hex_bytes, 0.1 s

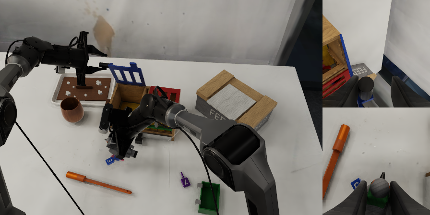R -149 711 456, -61 79 5, 6 -2 100, 25. L -194 601 688, 67 57 47, 6 -68 73, 36. Camera 821, 0 77 64, 100 0 0

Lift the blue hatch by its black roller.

800800800800800800FFF80D80F813800800800A4F
